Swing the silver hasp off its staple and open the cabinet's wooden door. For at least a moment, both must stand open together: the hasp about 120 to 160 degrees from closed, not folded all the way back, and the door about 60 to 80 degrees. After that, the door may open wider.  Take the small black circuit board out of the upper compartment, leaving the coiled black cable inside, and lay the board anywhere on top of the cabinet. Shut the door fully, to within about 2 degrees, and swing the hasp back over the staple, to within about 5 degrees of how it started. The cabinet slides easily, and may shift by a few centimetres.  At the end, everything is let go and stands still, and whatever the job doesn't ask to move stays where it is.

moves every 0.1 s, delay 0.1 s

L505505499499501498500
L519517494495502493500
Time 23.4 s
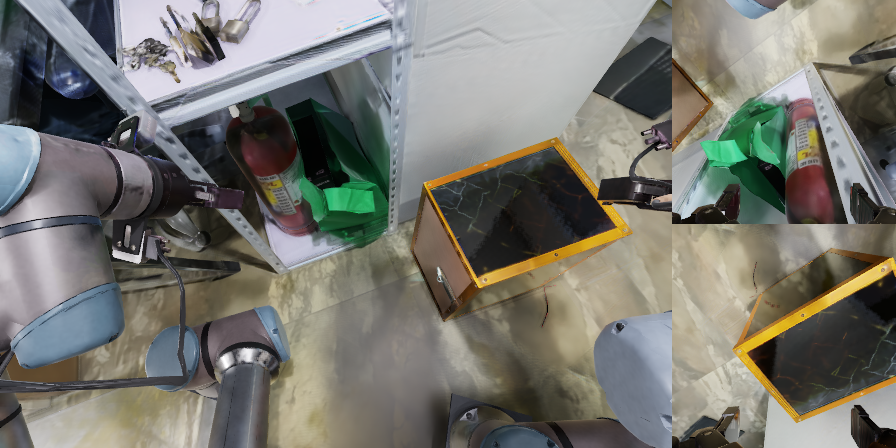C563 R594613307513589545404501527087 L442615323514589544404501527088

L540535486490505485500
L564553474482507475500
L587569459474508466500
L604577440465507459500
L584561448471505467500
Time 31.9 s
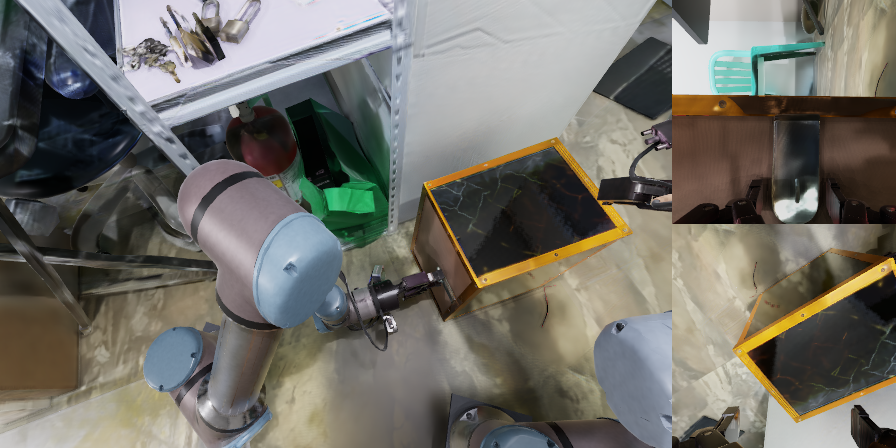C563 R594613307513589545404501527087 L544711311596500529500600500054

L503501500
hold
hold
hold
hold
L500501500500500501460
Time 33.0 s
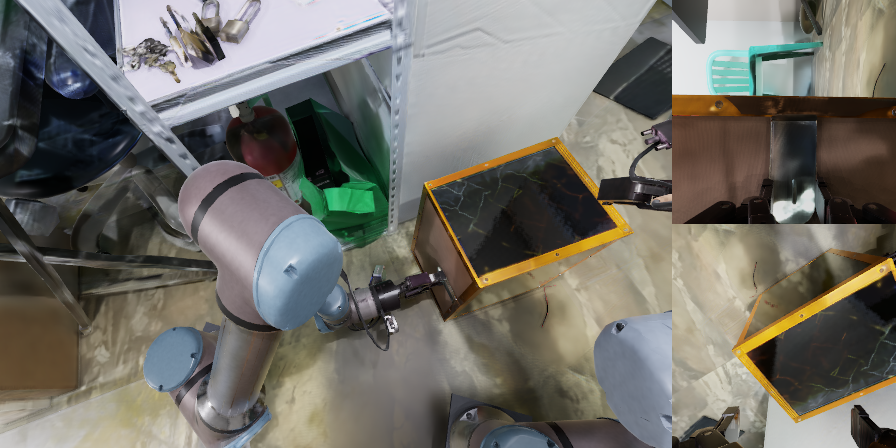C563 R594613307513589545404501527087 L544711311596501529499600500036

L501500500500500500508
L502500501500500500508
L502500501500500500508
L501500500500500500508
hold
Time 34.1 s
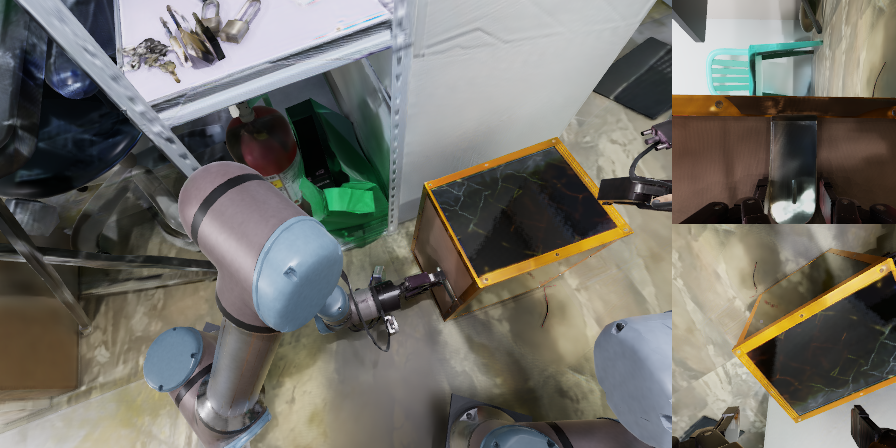C563 R594613307513589545404501527087 L544711310595501532499600500036

L490500496500490499464
L491500496500492499464
L492500496500493500464
L493500496500493500490
L493500496500493500490
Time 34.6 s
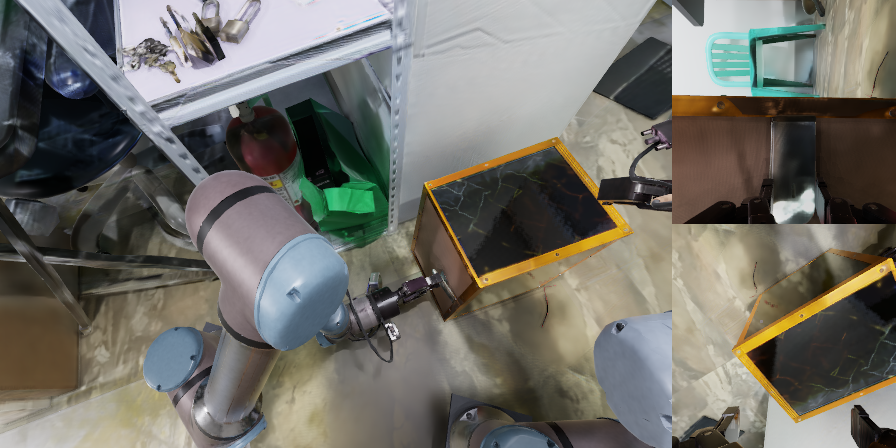C563 R594613307513589545404501527087 L542711309592500539500600500036

L493500496500493500490
L493500496500494500490
L494500496500494500490
L495500496500495500490
L495500496500495500490
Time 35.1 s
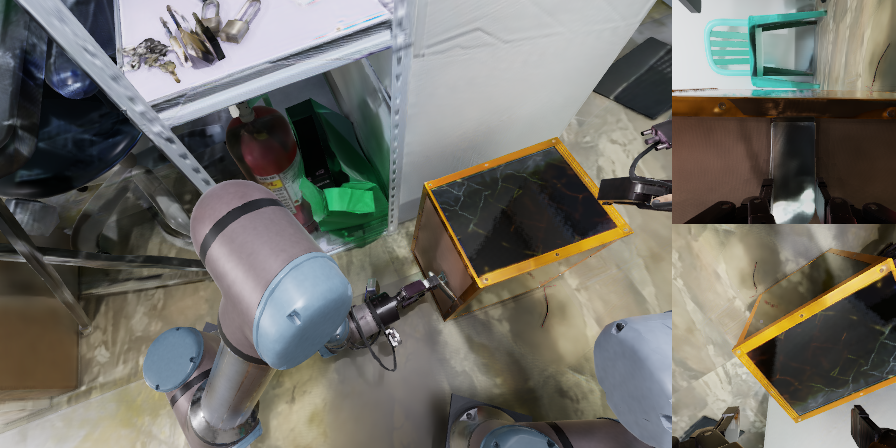C563 R594613307513589545404501527087 L540711308589500546500600500036

L496500497500496500490
L496500497500496500490
L496500497500496500490
L496500497500496500490
L496500497500496500490
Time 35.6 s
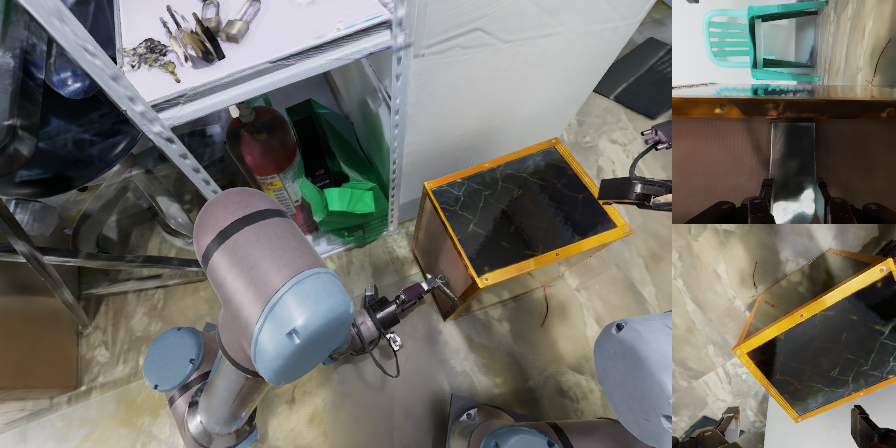C563 R594613307513589545404501527087 L539711307587500550500600500036

L497500497500497500490
L497500497500497500490
L497500497500497500490
L497500497500497500490
L497500497500497500490
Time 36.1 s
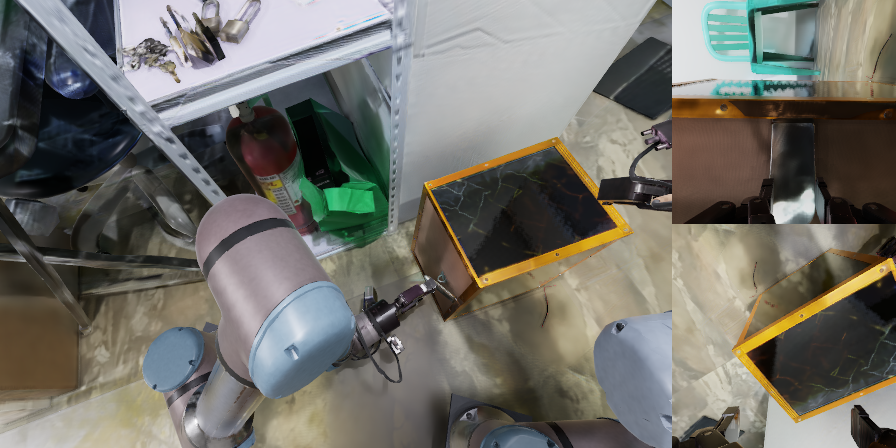C563 R594613307513589545404501527087 L538711307585500552500600500036

L497500498500497500490
L498500498
hold
hold
hold
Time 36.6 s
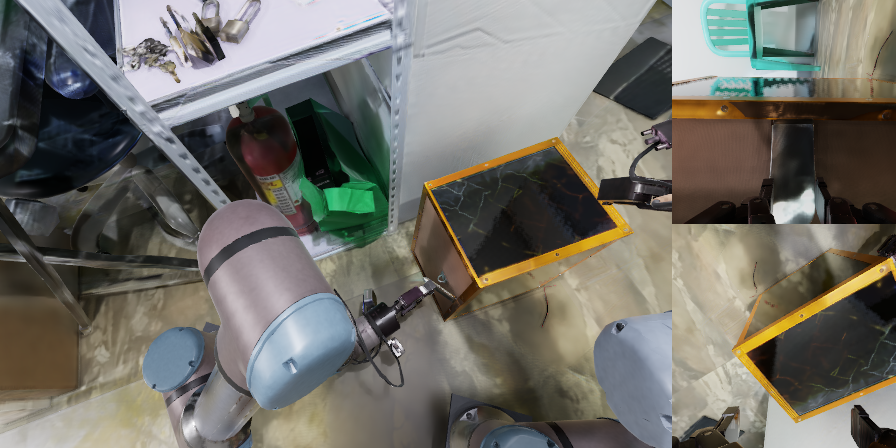C563 R594613307513589545404501527087 L537711306584500554500600500036

hold
hold
hold
L500500501500500500519
L500500501500500500519
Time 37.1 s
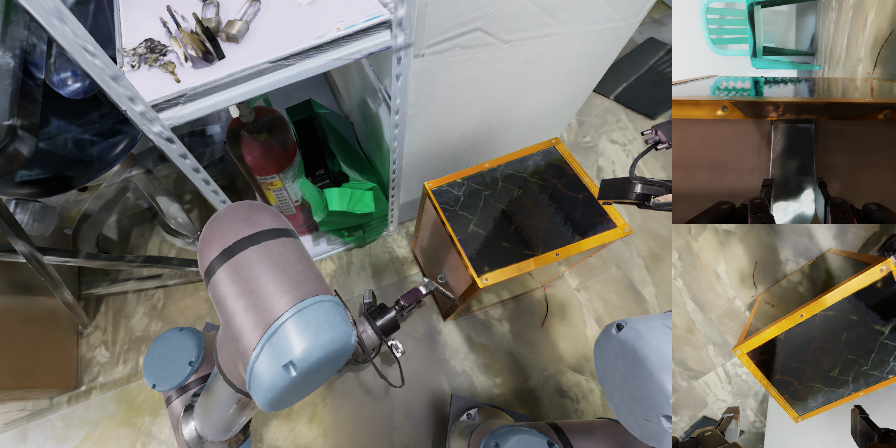C563 R594613307513589545404501527087 L537711306584500554500600500036

L500500501500500500519
L500500501500500500519
L500500500500500500518
hold
hold
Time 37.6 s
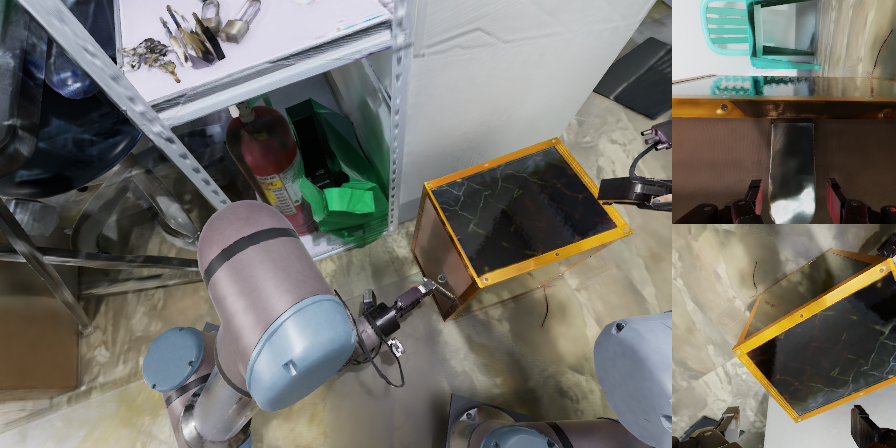C563 R594613307513589545404501527087 L537711306584500555500600500055

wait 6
L498500505500501500500
L497499510500502500500
L495499514500503500500
L493499516500504500500
L493498518500504500500
L493498518500505500500
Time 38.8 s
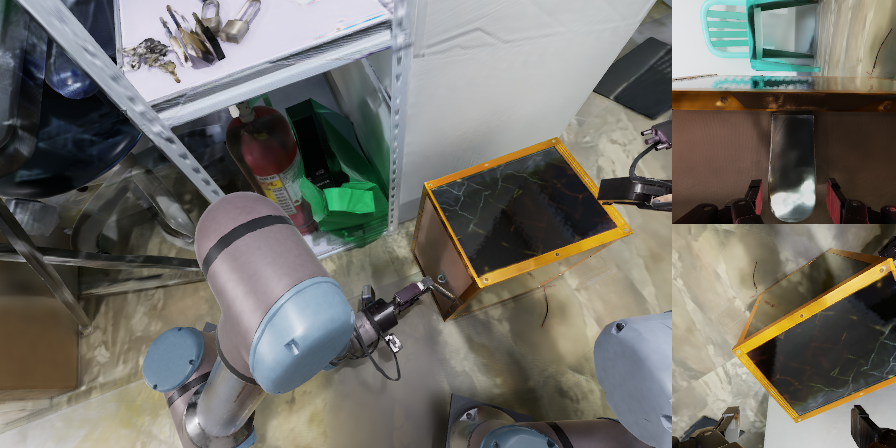C563 R594613307513589545404501527087 L536711309585500552500600500055

L493498519500505500500
L493498519500505500500
L492498519500504500500
L492498519500504500500
L494485514500503500500
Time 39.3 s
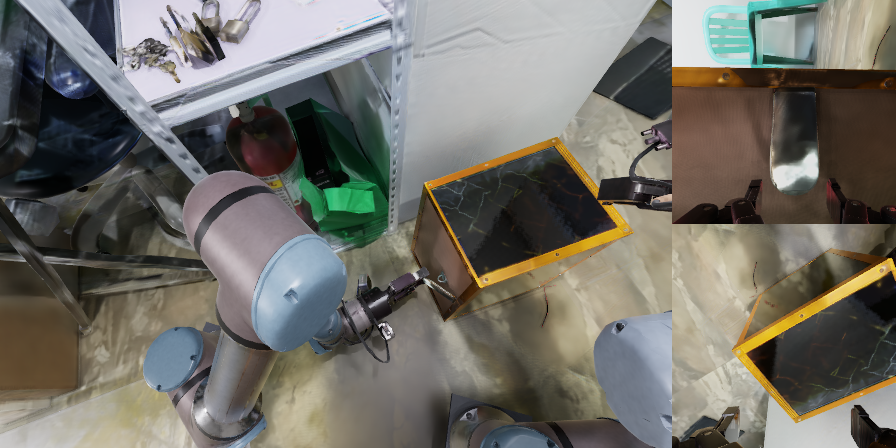C563 R594613307513589545404501527087 L534711314588500548500600500055

L496471510
L498472502
L499478496
L497487489
L495493484
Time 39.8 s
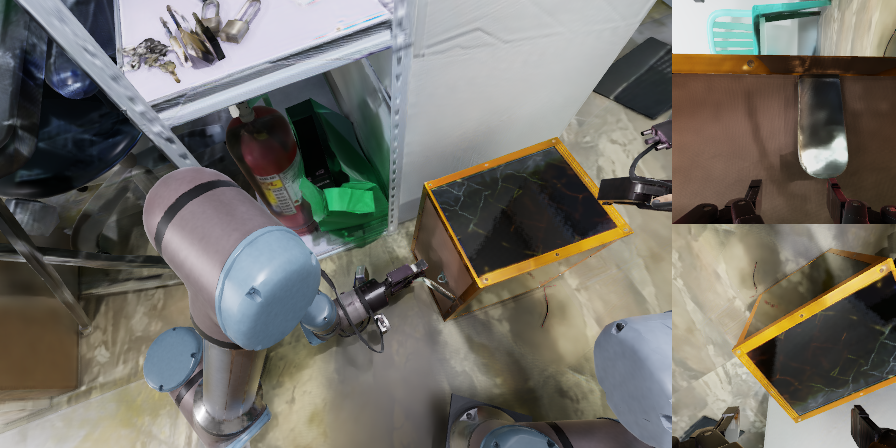C563 R594613307513589545404501527087 L534705316589500546500600500055

L494497483
L493498482
L491499481
L491499482
L492499481
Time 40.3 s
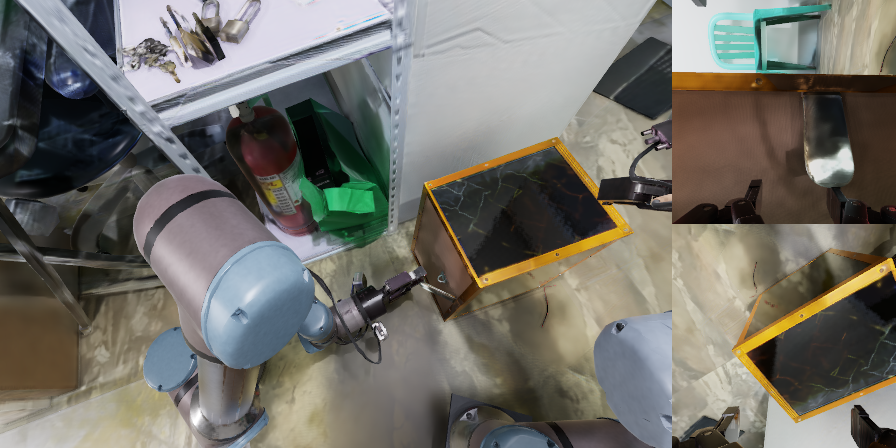C563 R594613307513589545404501527087 L532704310589500546500600500055

L493499479
L495499481
L496499480
L497499479
L497499480
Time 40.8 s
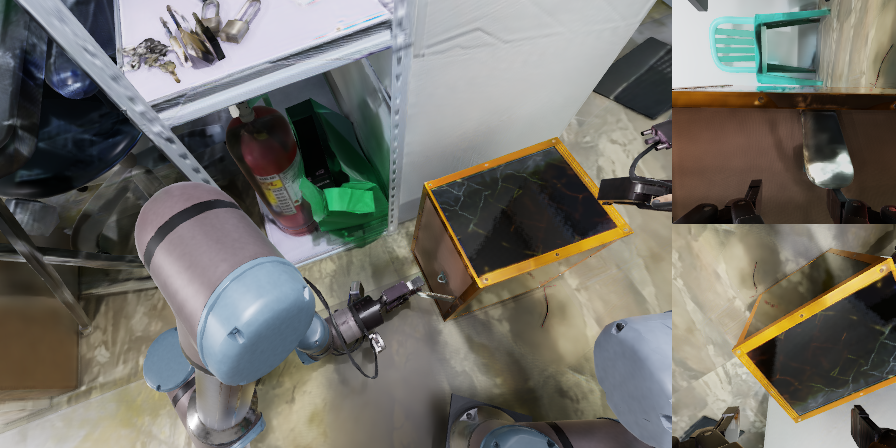C563 R594613307513589545404501527087 L530704304589500546500600500055

L498500479
L499500478
L500500481
L504500481
L508500482
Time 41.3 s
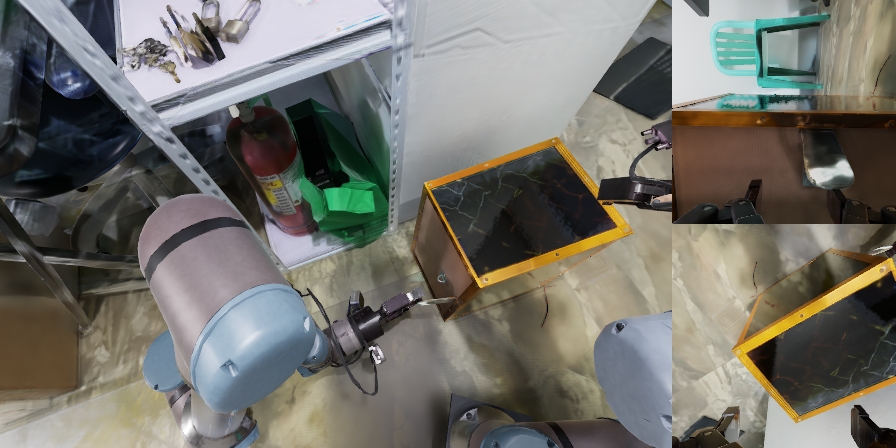C563 R594613307513589545404501527087 L530704298589500546500600500055

L510500484
L513500484
L514500484
L514500486
L515500486
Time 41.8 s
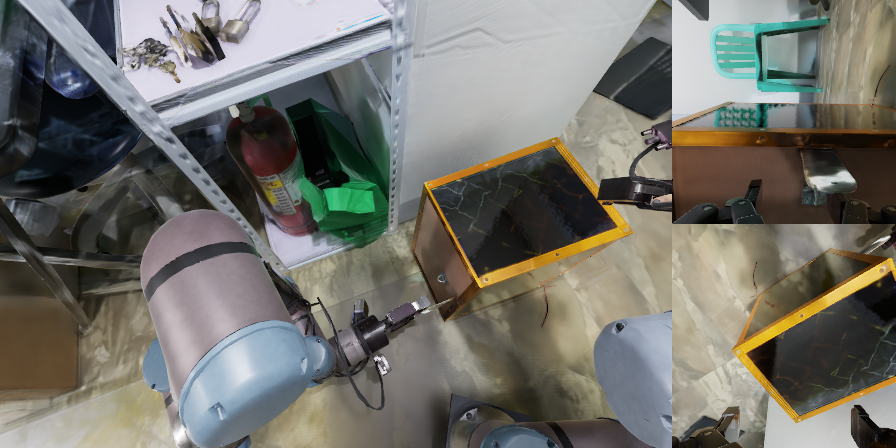C563 R594613307513589545404501527087 L533704293589500546500600500055

L516500486
L515501487
L517501488
L518501489
L517501490
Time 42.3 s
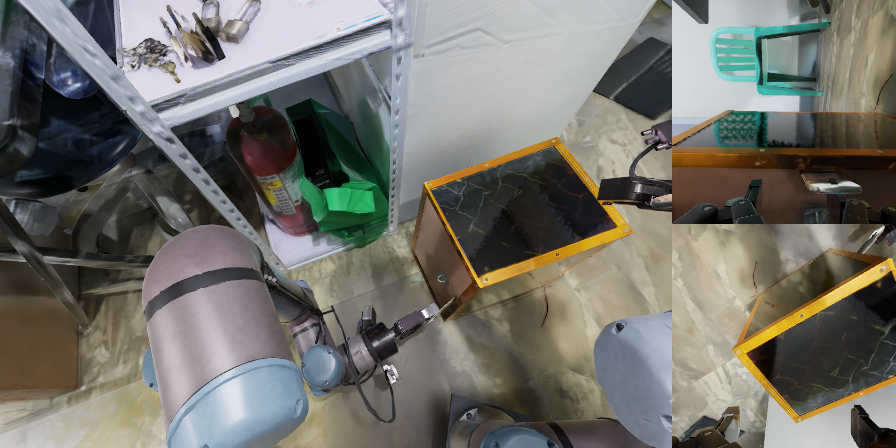C563 R594613307513589545404501527087 L538704289589500546500600500055

L516501491
L515500492
L511500494
L508500496
L503502501
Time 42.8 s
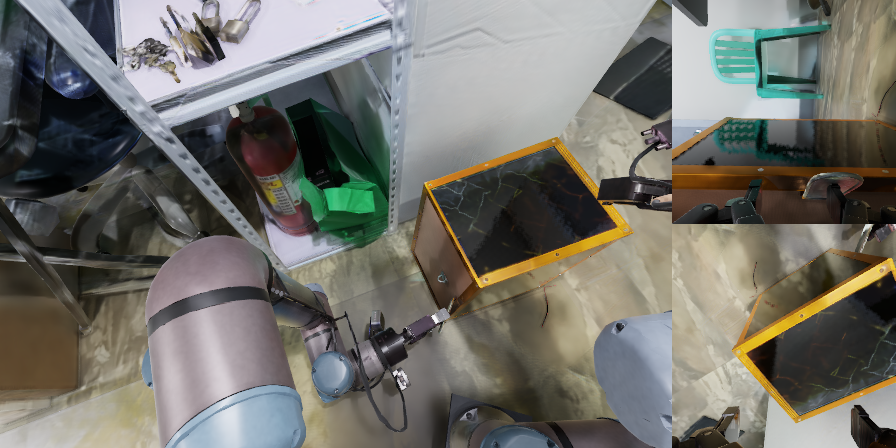C563 R594613307513589545404501527087 L542704287589500546500600500055

L499503506500498500500
L495505512
L493506517500496500500
L492506517500496500500
L491507518500496500500
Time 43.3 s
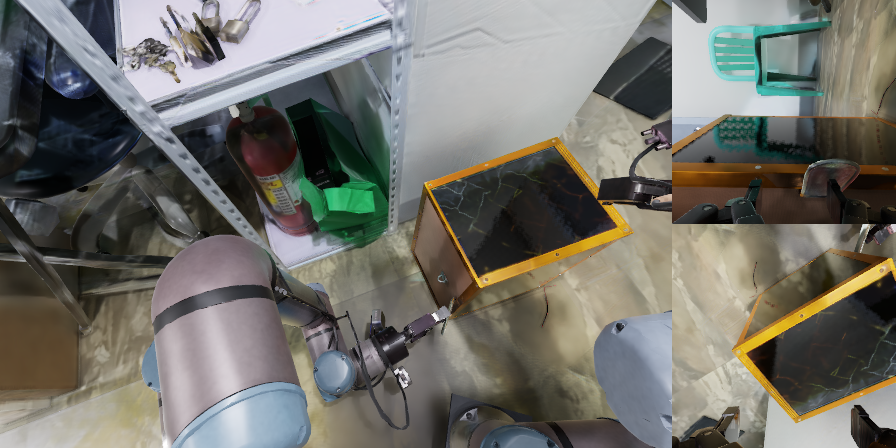C563 R594613307513589545404501527087 L542705289588500548500600500055

L491508519500495500500
L491507519500496500500
L492508520500495500500
L492508521500495500500
L493507519500496500500
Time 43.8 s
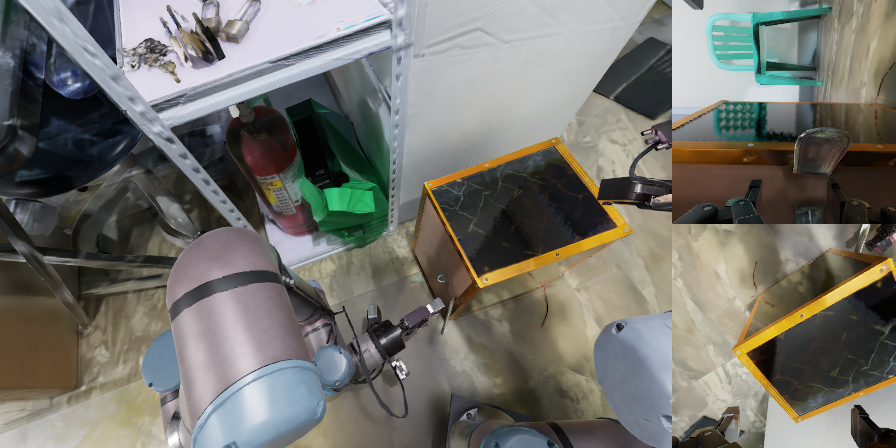C563 R594613307513589545404501527087 L540707294586500551500600500055

L496507519500495500500
L498507519500495500500
L500507518500495500500
L501506515500496500500
L502505514500496500500
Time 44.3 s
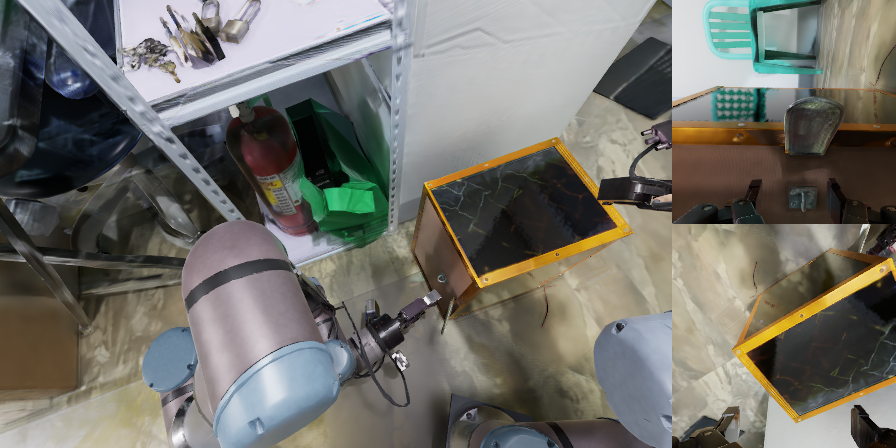C563 R594613307513589545404501527087 L539709300583500556500600500055

L502505514500496500500
L502505514500496500500
L502505513500497500500
L502505512500497500500
L502504511
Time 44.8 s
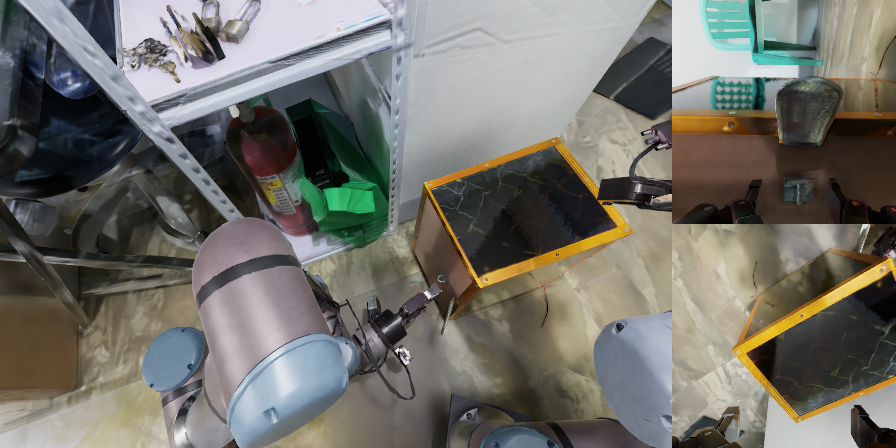C563 R594613307513589545404501527087 L540710303581500558500600500055

L502503511
L502503510
L502502509500498501500
L503502508
L502502507
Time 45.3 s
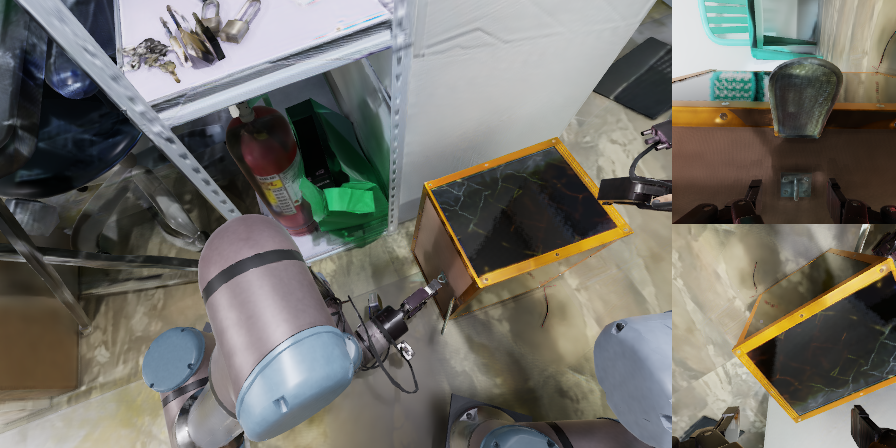C563 R594613307513589545404501527087 L541711306580500559500600500055

L502502507
L502501506
L501502506
L501502505
L501501504
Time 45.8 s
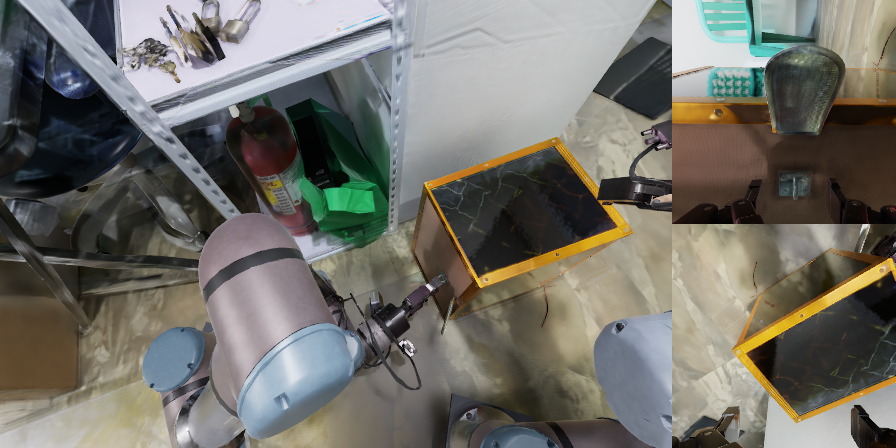C563 R594613307513589545404501527087 L541711308580500560500600500055

L501501504
L501501504
L502501504
L502501504
L502501504
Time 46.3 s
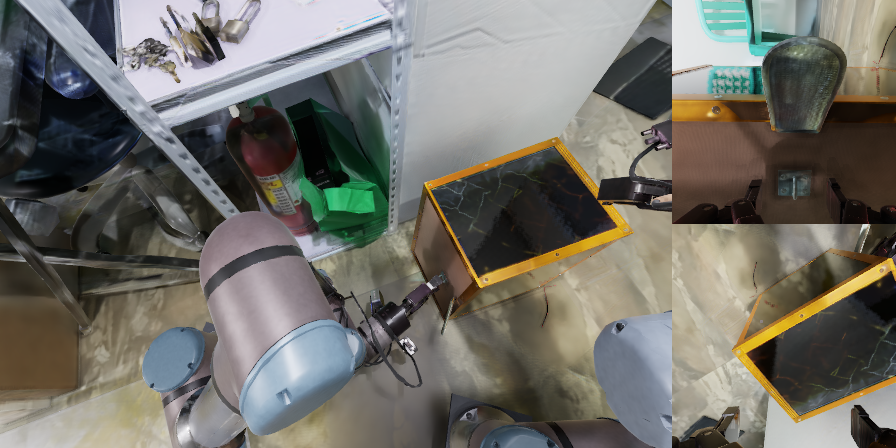C563 R594613307513589545404501527087 L542711309580500560500600500055

L502501504
L502501505
L501501504
L501501504
L500501503
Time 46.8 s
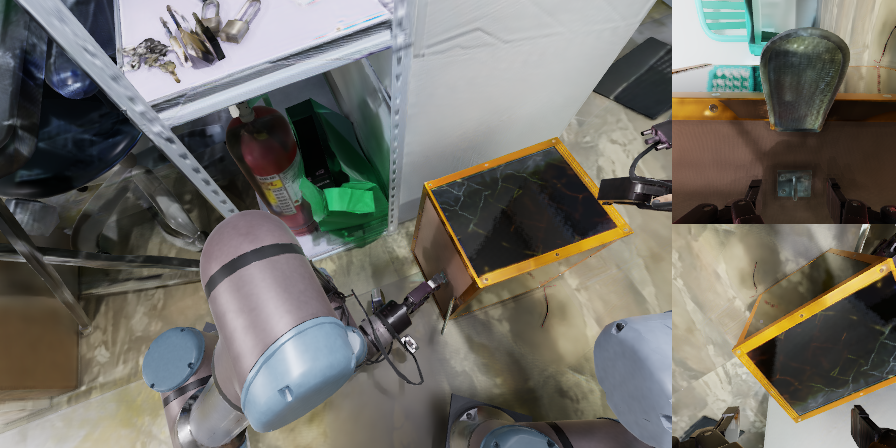C563 R594613307513589545404501527087 L542711310580500560500600500055

L500500502
hold
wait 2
L500500501500499499460
L500499502500499499460
L500499501500499499460
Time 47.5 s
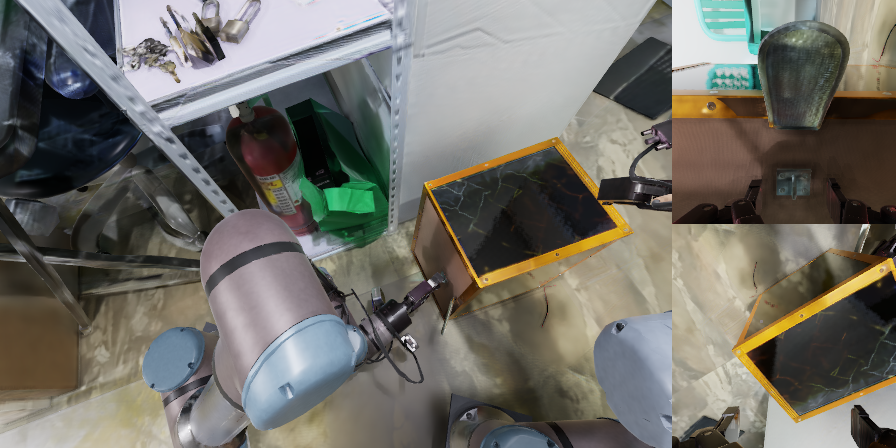C563 R594613307513589545404501527087 L542711310580500560500600500055

hold
L500501500500500500460
L500501499500500500470
L500501500500500500483
L500500500500500500485
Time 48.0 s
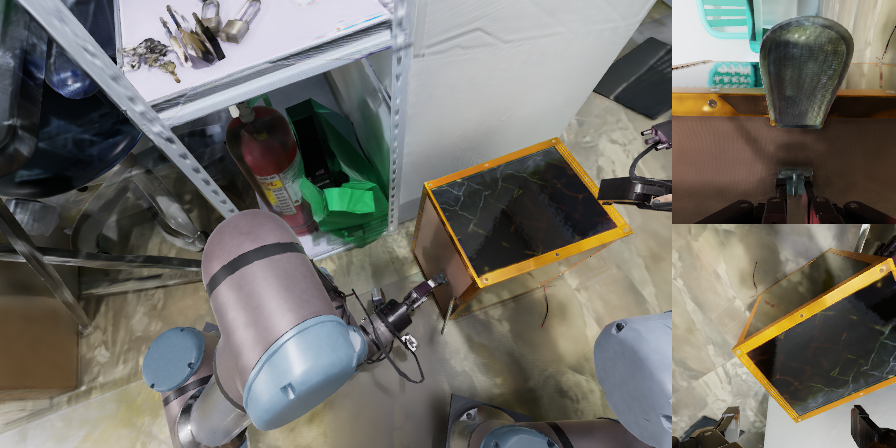C563 R594613307513589545404501527087 L542711310579500561500600500008

L497500499500501500492
L493499499
L488499498500502500500
L483499497
L482499497500502500496
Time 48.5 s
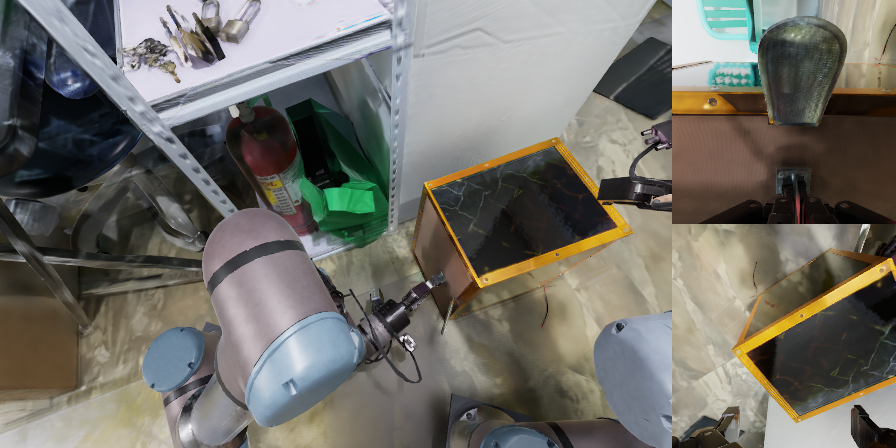C563 R594613307513589545404501527087 L541711310580500560500600500005

L481499498500503500496
L481499498
L481499499500503500496
L485499499
L486499499
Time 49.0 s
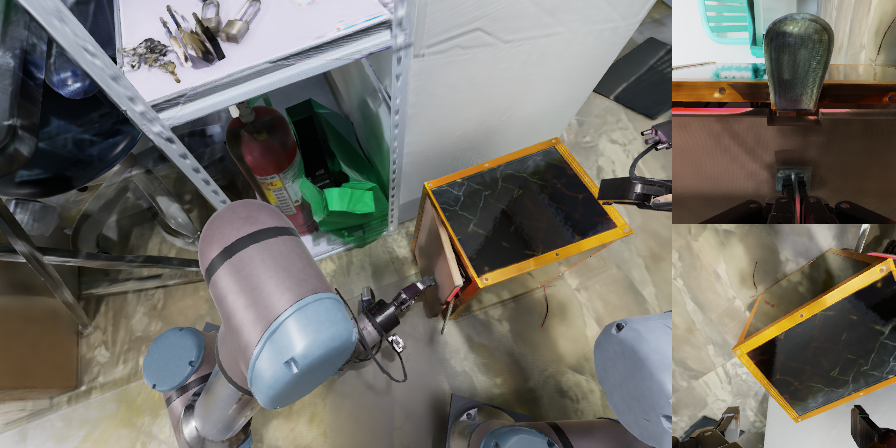C563 R594613307513589545404501527087 L535711309581500558500600500005

L487499500500502500496
L487499500
L487499500
L488499500500502500496
L489499500
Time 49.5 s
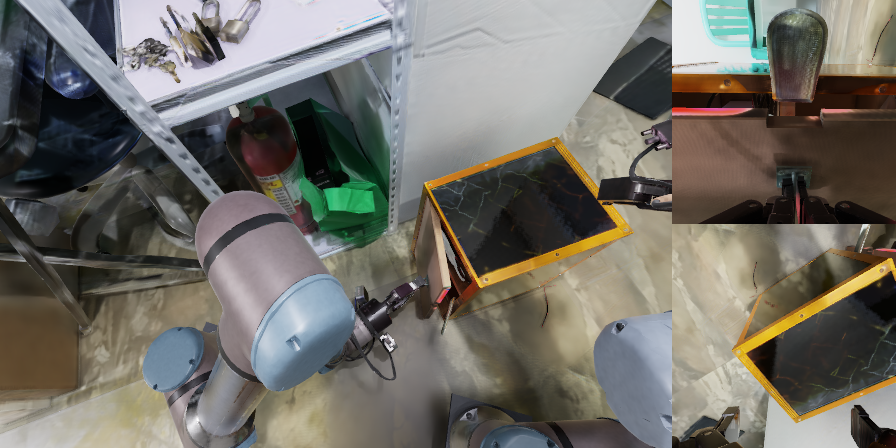C563 R594613307513589545404501527087 L531711310582500557500600500005

L491499501
L491499501
L492499501500502500496
L493499501
L494499501
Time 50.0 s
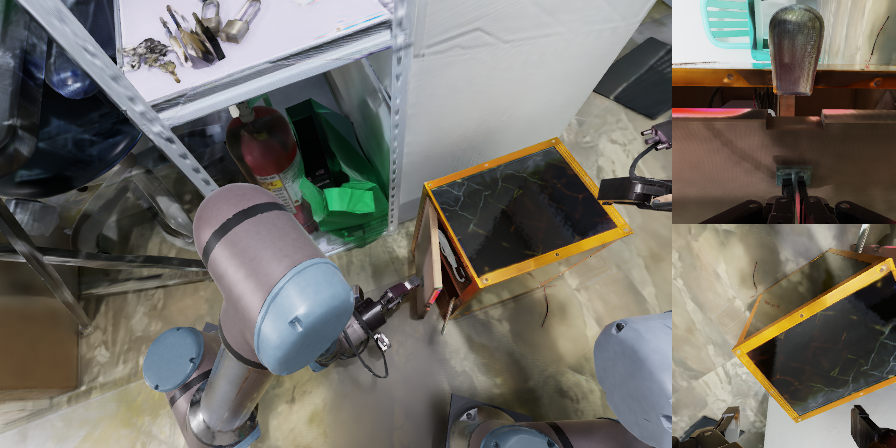C563 R594613307513589545404501527087 L528711310583500556500600500005

L494499501
L495499501
L495499500
L495499500
L496499500
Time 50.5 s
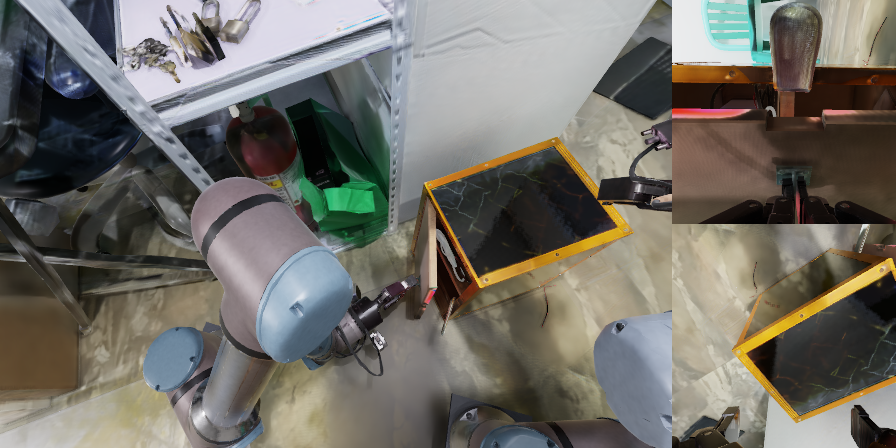C563 R594613307513589545404501527087 L527711310583500555500600500005

L496499500
L497499500
L496499500500501500496
L496499501
L496499501
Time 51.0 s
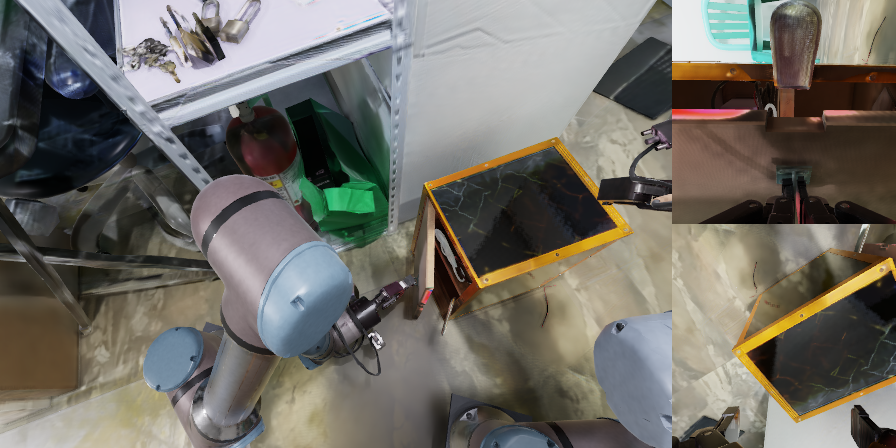C563 R594613307513589545404501527087 L526711310584500555500600500005

L496499501
L496499501
L496499501
L497499500
hold
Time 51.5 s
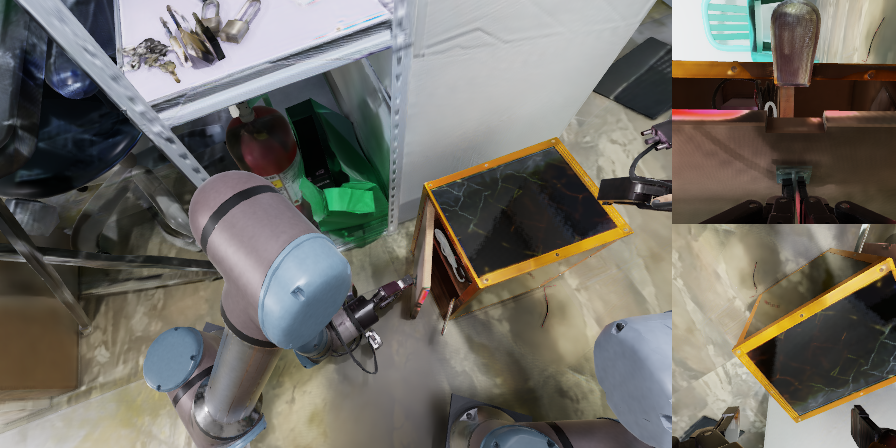C563 R594613307513589545404501527087 L525711311584500554500600500005

hold
hold
hold
hold
L500499500500501500521
L500499500500501500521
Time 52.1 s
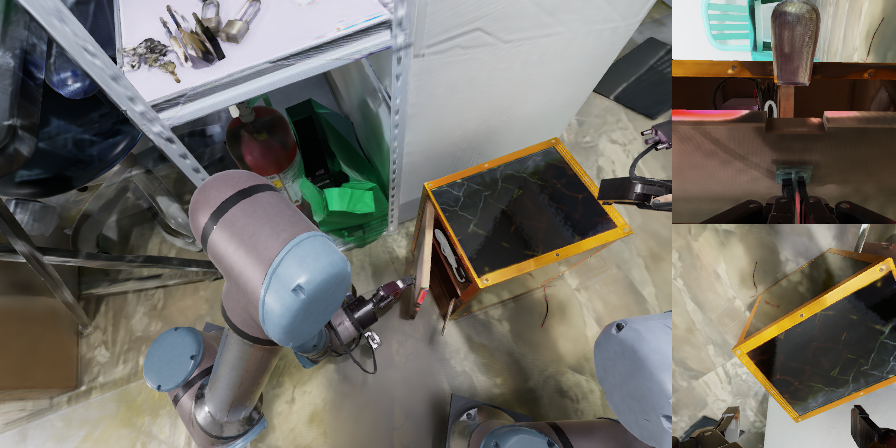C563 R594613307513589545404501527087 L524711311584500554500600500005

L500499500500501500521
L500499500500501500521
L500499500500500500513
hold
hold
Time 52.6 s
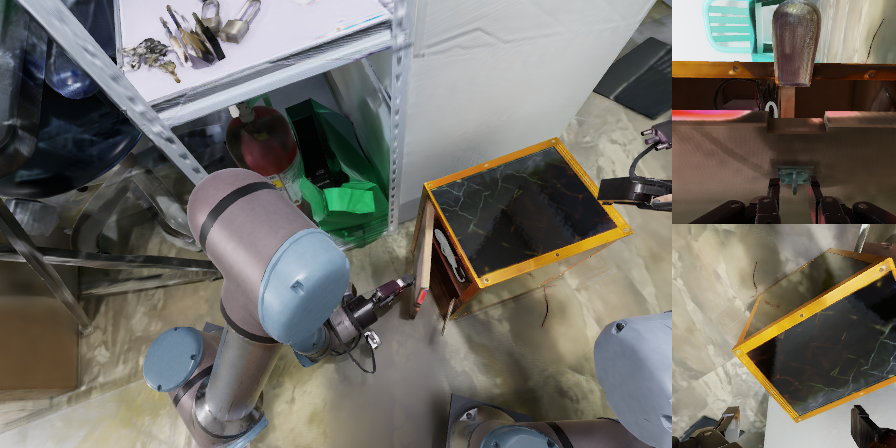C563 R594613307513589545404501527087 L525711311584500554500600500026

hold
hold
hold
hold
hold
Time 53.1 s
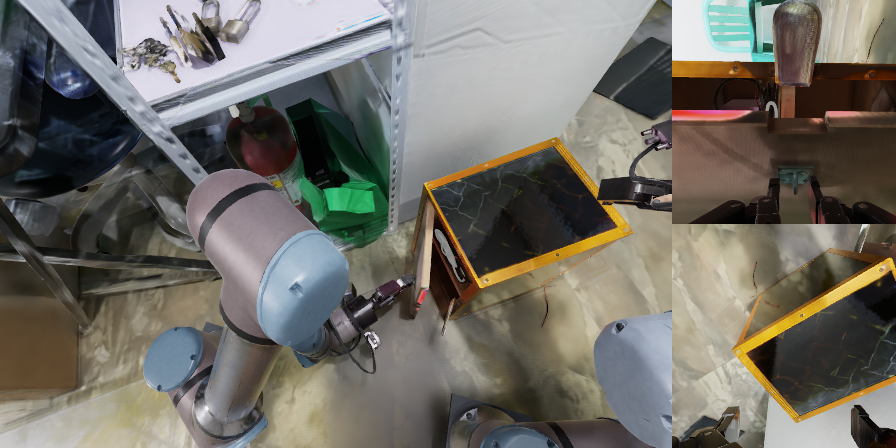C563 R594613307513589545404501527087 L524711311584500554500600500026

L495500501
L491499502
L486499503
L483499504
L484488503
L486477503
